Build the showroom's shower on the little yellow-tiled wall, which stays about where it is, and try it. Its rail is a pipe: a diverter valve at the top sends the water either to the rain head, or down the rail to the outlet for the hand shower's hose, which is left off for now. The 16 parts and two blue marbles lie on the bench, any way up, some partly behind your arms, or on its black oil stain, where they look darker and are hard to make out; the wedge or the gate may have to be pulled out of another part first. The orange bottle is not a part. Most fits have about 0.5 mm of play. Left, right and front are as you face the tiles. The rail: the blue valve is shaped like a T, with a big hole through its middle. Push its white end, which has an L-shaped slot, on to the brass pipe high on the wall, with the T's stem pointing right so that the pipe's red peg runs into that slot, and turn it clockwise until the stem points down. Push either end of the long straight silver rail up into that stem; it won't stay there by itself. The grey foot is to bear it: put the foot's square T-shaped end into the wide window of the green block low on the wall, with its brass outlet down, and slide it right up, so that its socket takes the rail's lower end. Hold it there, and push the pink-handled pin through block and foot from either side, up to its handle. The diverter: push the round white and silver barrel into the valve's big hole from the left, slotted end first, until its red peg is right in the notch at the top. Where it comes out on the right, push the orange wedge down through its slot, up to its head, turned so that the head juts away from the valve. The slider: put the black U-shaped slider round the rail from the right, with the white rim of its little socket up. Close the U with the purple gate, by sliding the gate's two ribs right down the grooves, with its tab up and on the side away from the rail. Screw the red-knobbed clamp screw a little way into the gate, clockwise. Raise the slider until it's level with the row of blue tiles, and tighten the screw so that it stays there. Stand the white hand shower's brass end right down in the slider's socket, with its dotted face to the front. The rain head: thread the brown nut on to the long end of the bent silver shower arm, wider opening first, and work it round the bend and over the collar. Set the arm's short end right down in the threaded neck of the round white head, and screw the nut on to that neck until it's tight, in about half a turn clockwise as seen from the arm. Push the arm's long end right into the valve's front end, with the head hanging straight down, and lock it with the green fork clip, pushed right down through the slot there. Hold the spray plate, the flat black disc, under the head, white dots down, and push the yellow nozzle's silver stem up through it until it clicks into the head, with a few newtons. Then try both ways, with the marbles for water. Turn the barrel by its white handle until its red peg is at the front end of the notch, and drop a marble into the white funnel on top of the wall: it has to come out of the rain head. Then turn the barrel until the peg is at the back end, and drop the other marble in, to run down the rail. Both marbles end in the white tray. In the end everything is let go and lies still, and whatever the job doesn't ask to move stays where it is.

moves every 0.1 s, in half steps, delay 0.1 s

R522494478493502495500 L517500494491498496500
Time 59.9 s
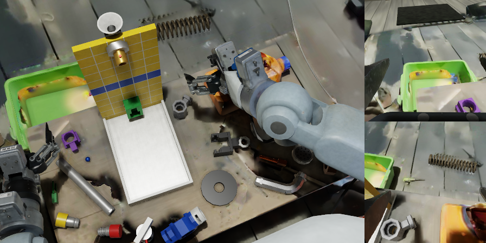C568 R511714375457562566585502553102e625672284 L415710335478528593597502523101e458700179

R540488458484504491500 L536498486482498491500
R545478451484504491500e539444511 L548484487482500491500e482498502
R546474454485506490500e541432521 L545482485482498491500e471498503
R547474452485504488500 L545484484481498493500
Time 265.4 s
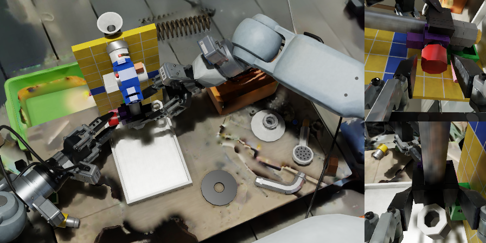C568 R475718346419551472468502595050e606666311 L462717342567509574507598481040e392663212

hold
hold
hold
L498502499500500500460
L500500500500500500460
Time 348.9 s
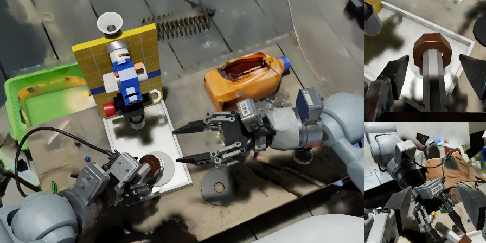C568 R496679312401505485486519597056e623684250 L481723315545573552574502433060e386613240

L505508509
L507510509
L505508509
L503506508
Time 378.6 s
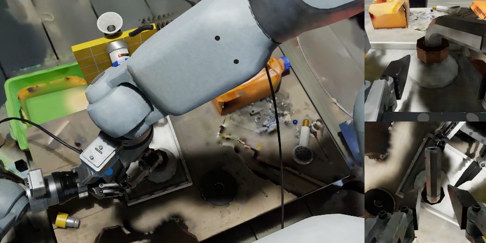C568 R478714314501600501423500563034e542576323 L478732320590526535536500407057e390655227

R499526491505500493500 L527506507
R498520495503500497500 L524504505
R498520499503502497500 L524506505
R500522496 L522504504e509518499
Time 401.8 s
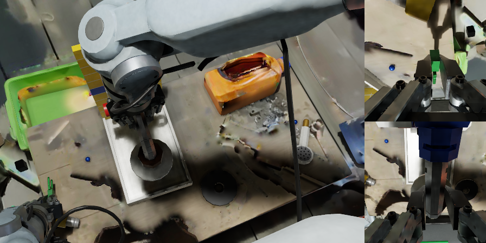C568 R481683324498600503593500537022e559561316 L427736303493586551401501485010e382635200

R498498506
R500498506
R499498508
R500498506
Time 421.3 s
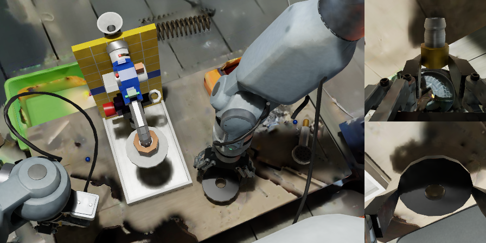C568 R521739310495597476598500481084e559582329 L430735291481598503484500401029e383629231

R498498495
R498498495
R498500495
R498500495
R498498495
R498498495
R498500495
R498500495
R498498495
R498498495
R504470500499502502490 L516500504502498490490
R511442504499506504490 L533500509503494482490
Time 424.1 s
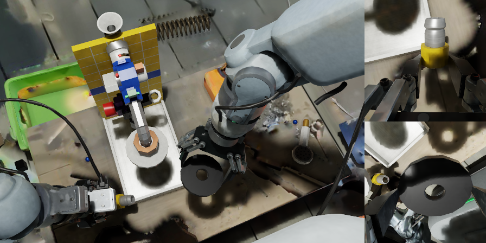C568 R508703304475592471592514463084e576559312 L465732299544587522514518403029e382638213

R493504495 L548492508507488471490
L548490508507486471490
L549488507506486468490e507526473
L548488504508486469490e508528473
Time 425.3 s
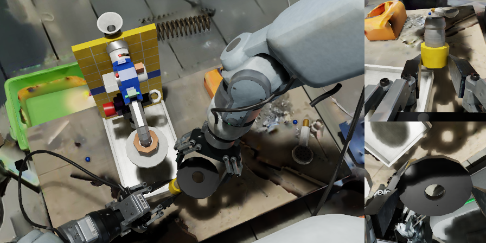C568 R507705304474592470592514463084e576560314 L498720304577535553552512416029e387652204

L524496499504492484490
L520496499503494486490e512526492
L516498498502496490490
L511498500501496492490
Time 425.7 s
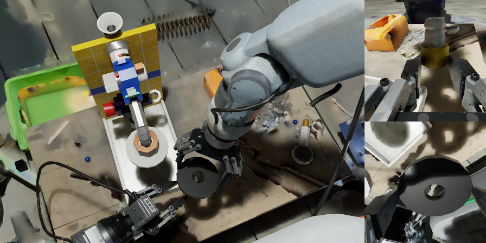C568 R507705304474592470592514463084e576560314 L503718304578525557557508418029e389657204

L511498500501496492490
L506500500502498494490
L506500500502498494490
L506500500500496494490
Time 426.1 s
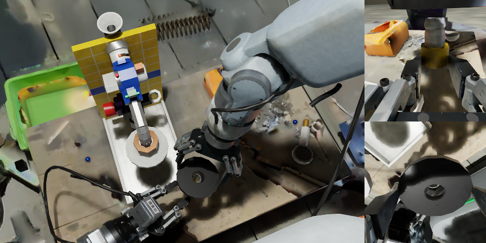C568 R507705304474592470592514463084e576560314 L505717305578520559559506420029e390660203

L507500499500496496490
hold
hold
hold
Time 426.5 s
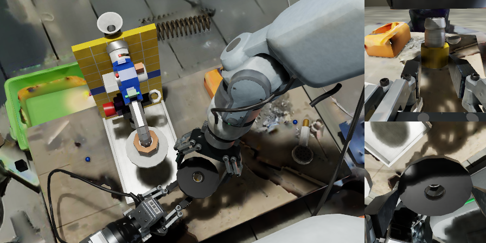C568 R507705304474592470592514463084e576560314 L506717305577518561561505421029e391661203

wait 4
R501506503
R503512503
R503510503
R502508505
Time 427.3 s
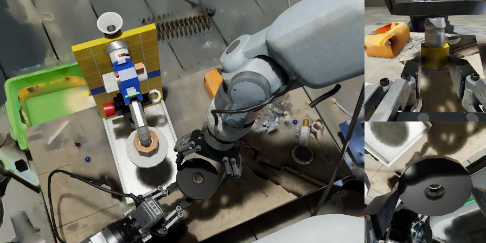C568 R507706303474592470592514463084e576561315 L506717305577518561561505421030e391661203

R502508505
R503508503
R501514503
R499520504
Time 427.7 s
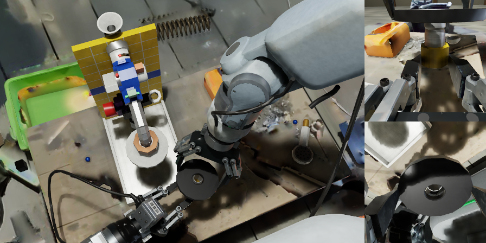C568 R507707303474592470592514463084e575562316 L506717304577518561561505421030e391661203

R499520504 L502496501
R499520504 L503490503
R500520504 L506484502
R501518503 L507480503
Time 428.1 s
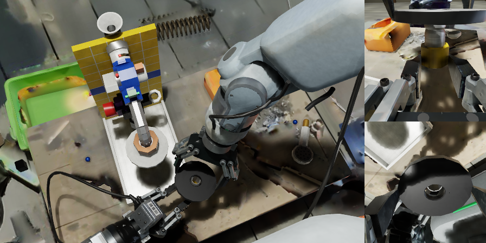C568 R506710303473591470592514463084e573564318 L505720304576521561562505421030e391661203

R503516503 L509476504504502495490
R503516503 L511472504507502494490
R505514504 L511470504507502494490
R507510505 L513466505507502494490
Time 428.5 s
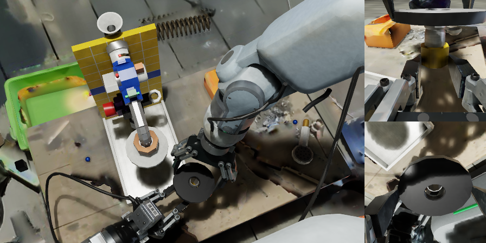C568 R505712303473591470592515463084e572565319 L504722304576522561562505421030e391661203

R507508505 L515464506507502494490
R507508505 L515464506507502494490
R507508505 L515464506507502494490
R507508505 L515464506507502494490
R507508505 L515464506507502494490
R507508505 L513466505505502493490
R507508505 L514468503505502493490
R507508503 L514468503507502494490
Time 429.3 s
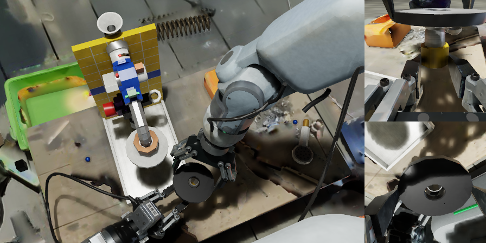C568 R505712303473591470592515463084e572565319 L504722304576522561562504421030e391661203

R507508503 L514468503507502494490
R507508505 L514468503505502493490
R507508503 L514472503504502495490
R507508503 L514472503504502495490
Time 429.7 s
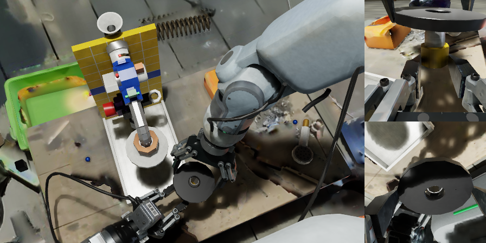C568 R505712303473591470592515463084e572566319 L504721304576521561562505421030e391661203

R507508503 L514472503504502495490
R506508502 L512472503504502495490
R506508502 L512472503504502495490
R506506502 L514472503504502495490
R506506502 L514472503504502495490
R506506502 L512472503504502495490
R506506502 L512472503504502495490
R506506502 L512472503504502495490
R504506501493500501490 L514474503504502495490
R504506501488498504490 L514474503504502495490
R502506501487498506490 L512474503504502495490
R500506500487498506490 L512474503504502495490
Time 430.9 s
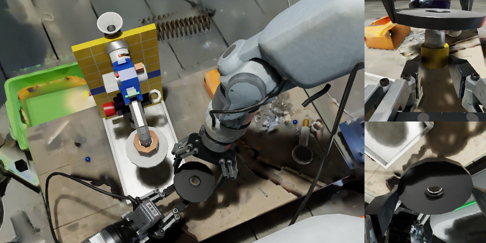C568 R505712303472589464592515463084e574568320 L504721304576521561562505421030e391661203

R500506500487498506490 L512474503504502495490
R498506499490498504490 L514474503504502495490
R500506500 L514474503504502495490
R500506500e518518509 L514474503504502495490
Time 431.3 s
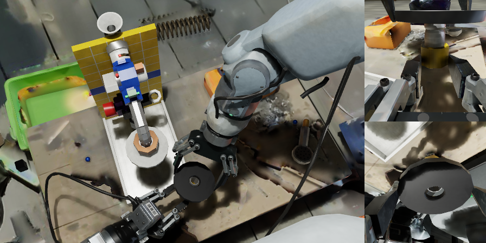C568 R505711303469585457592515464084e576571323 L504721304576521561562505421030e391661203

R499506502e520518508 L514474503504502495490
R499506502 L514476503504502495490
R502506501 L514476503504502495490
R502508501 L514476503504502495490
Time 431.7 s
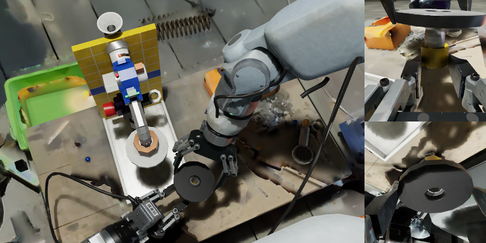C568 R505711303469585456592515464084e579573324 L504721304576521561562505421030e391661203

R502508501 L514476503504502495490
R501506498e513512505 L514476503504502495490
R500506500e513514505 L514476503504502495490
R498506499 L514476503504502495490
R498506499 L514476503504502495490
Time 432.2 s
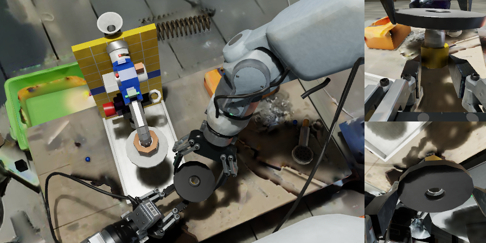C568 R505712303469585457592515464084e581575324 L504721304576521561562505421030e391661203

R497506501 L514476503504502495490
R499506502 L514476503504502495490
R499508502 L514476503504502495490
R499508502e509512506 L514476503504502495490
R500508500e510514506 L514476503504502495490
R500510500 L514476503504502495490
R500512500 L513478501
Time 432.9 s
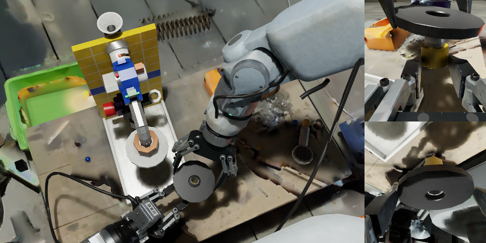C568 R505712303469585457592515464084e582576325 L504720304576521561562505421030e391661203

R500512500 L513478501
R498512499 L513478501
R500510500 L514478501504502495490
R499506497 L508492501
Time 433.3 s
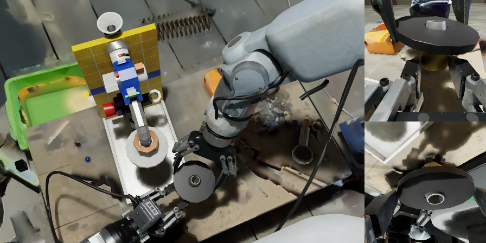C568 R505713303469585457592515464084e582577325 L505718304577519561561505421030e391661203

R499504497 L508492501
R498504499 L508492501
R500504500 L508492501
R500504500 L508492501
R501504498 L508492501
R501504498 L508492501
R500504500 L508492501
R500504500 L508492501
R500504500 L508492501
R501504498 L508492501
R501504498 L508492501
R499502497490500504490 L508492501
R499498497482498508490 L508492501
R498502499481498510490 L508494501
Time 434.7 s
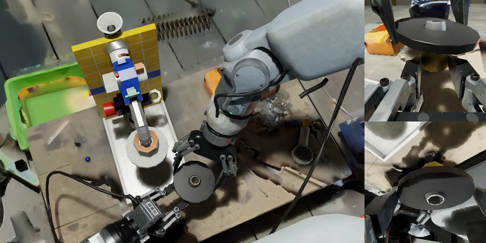C568 R505713303468582453592515464084e583579326 L505718304577518561561505421030e391661203

R498504499484498509490e528550516 L506498502
R496504499490500504490e532546513 L502508501
R492504499 L494516498
R492502499 L494514498
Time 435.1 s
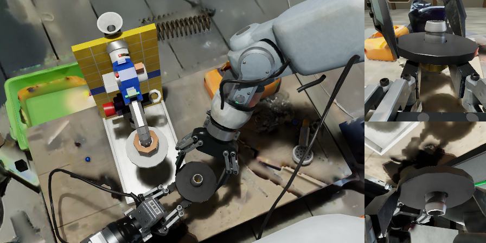C568 R505714303465576445592515463084e587586328 L507715305578516561561505421030e391661203

R494500500 L496512499
R494500500 L496512499
R494500500 L496512499
R494500500 L496512499
R494500500 L496512499
R494500500 L496512499
R494500498 L497510497
R494500498 L497510497
R494498498 L496510499
R494498498 L496510499
R494500498 L497510497
R494500498 L497510497
R494498498500500500518 L496510499
R494498498500500500518 L496510499
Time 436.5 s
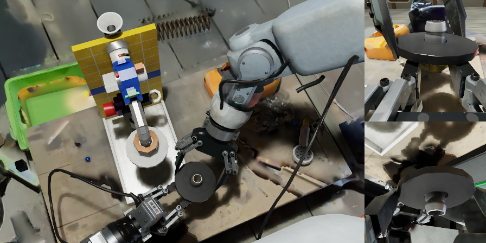C568 R505714303465576445592515463084e588587328 L507716305578516561561505421030e391661203

R496500499500498500516 L497512497
R500500500500498500505 L486534497493498506490
L484538496493498508490
L484538496493498506490
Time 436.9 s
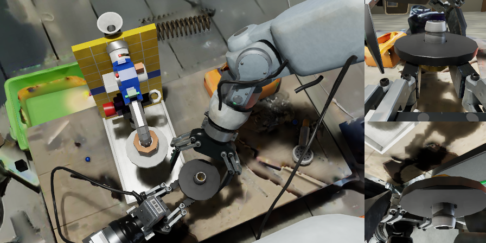C568 R504714302465576445592515463101e587587329 L508712305579514560560506420030e391661204

L482536497493498506490
R509484516 L482538497493498506490
R517464528 L482540497493496508490
R518460537e552498482 L480540496493496508490
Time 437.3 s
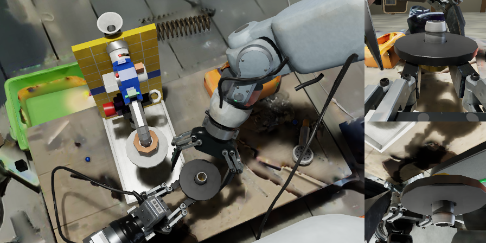C568 R505711303466575444592515464101e588587328 L509712305579513560560505420030e391661204

R516464535e558510484 L483538495493498506490
R507472524 L483540495493498506490
R502480516 L480542496493498508490
R501490509 L480542496493498508490
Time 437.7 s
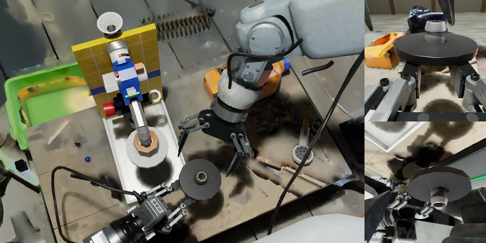C568 R508705308466576444592515464101e596587325 L509712305579513560560505420030e391661204

R500496504e516510498 L480540496493496508490
Re516512498 L479540498493496508490
L482540497493498506490
L481540494493498506490
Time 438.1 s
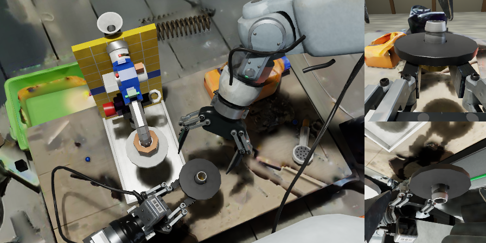C568 R508704309465576445592516464101e598588325 L509712305579513560560506420030e391661204

L480542496493496508490
L480540496493496508490
L483540495493498506490
L481540494493498506490
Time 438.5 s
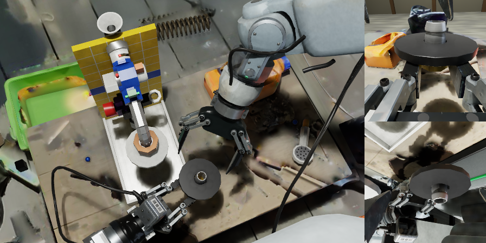C568 R508704309465576445592515464101e598588325 L509712305579513561560506420030e391661204

L480542496493498508490
L480542496493498508490
L480542496493498508490
L480540496493496508490
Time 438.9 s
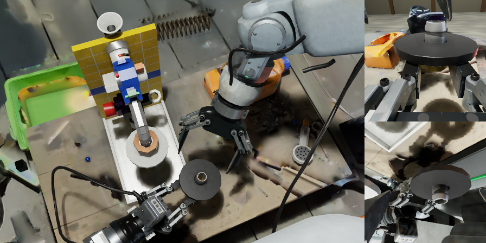C568 R509704309465576445592515464101e598588325 L509712305579513560560506420030e391661204

L479540498493496508490
L482540497493498506490
L481540494493498506490
L480540496493496508490
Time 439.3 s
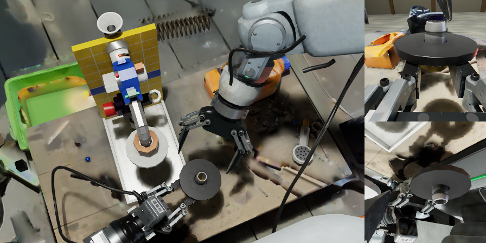C568 R509704309465576445592515464101e598588325 L509712305579513560560506420030e391661204

L480540496493496508490
L483540495493498506490
L481542494493498506490
L480542496493498508490
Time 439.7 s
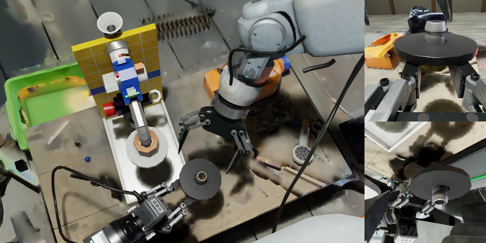C568 R509704309465576445592515464101e598588325 L509711305579513560560506420030e391661204

L480542496493498508490
L480540496493496508490
L480540496493496508490
L483540495493498506490
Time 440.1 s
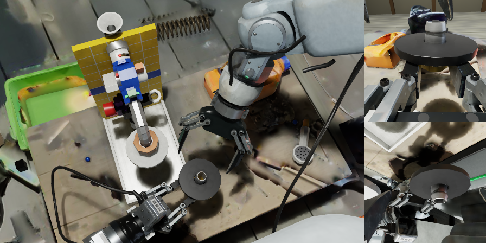C568 R509704309465576445592515464101e598588325 L509712305579513560560506420030e391661204

L481540494493498506490
L480542496493498508490
L480542496493496508490
L480542496493496508490
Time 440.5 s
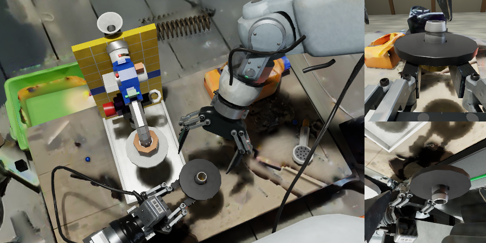C568 R509704309465576445592515464101e598588325 L509712305579513560560506420030e391661204

L483540495493498508490
L483540495493498506490
L483538495493498506490
L480540496493498508490
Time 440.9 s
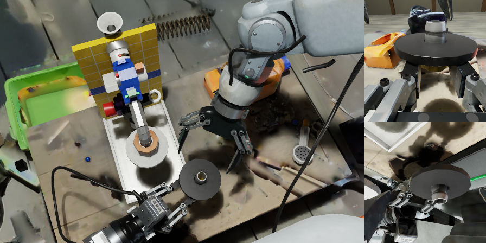C568 R509704309465576445592515464101e598588325 L509712305579513560560506420030e391661204

L481542494493498508490
L480540496493496506490
L480540496493496506490
L480540496493498508490
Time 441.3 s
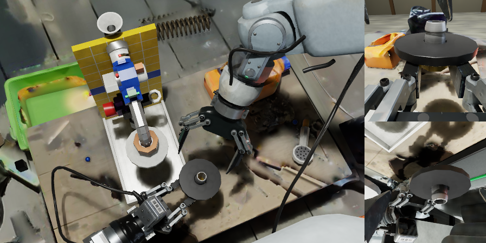C568 R509704309465576445592515464101e598588325 L509712305579513560560506420030e391661204

L482540497493498508490
L480540496493498508490
L480540496493496508490
L480540496493496506490
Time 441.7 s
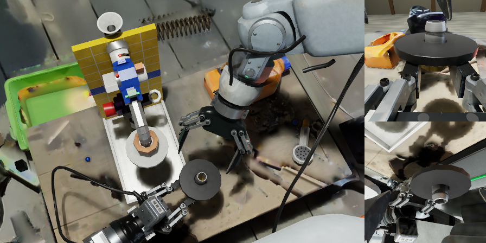C568 R509704309465576445592515464101e598588325 L509712305579513560560506420030e391661204

L480540496493498506490
L481542494493498508490
L480542496493496508490
L479540498493496508490
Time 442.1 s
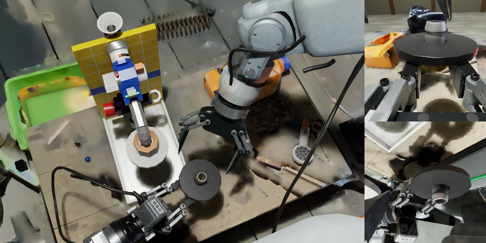C568 R509704309465576445592515464101e598588325 L509712305579513560560506420030e391662204

L483540495493498508490
L483540495493498506490
L483538495493498506490
L480540496493498508490
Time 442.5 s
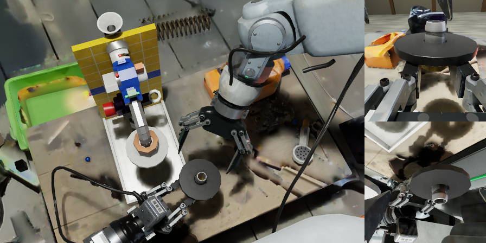C568 R509704309465576445592515464101e598588325 L509712305579513560560506420030e391662204

L480540496493498508490
L480540496493496506490
L480540496493496506490
L480542496491498507490
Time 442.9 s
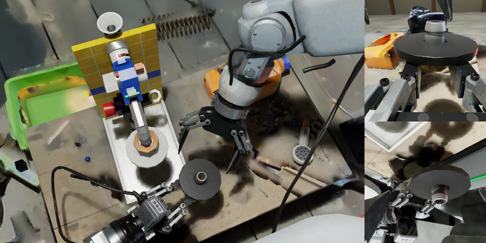C568 R509704309465576445592515464101e598588325 L509712305579513560560506420030e391661204

L482542497493498508490
L479540498493496508490
L480540496493496508490
L483538495493498506490
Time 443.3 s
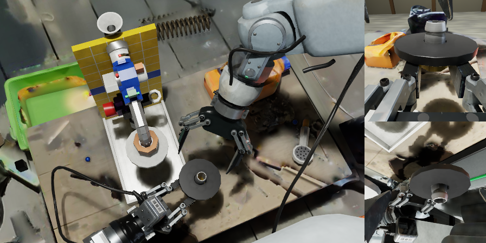C568 R509704309465576445592515464101e598588325 L509712305579513560560506420030e391661204

L481540494493498506490
L480542496493498508490
L480542496493496508490
L480540496493496508490
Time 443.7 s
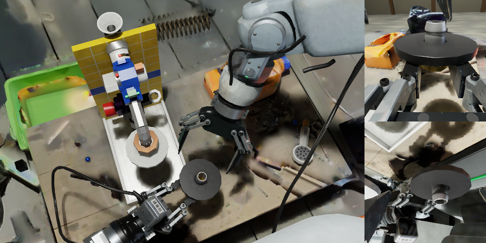C568 R509704309465576445592515464101e598588325 L509712305579513560560506420030e391661204

L481540494493498506490
L481540494493498506490
L480542496493498508490
L480542496493496508490
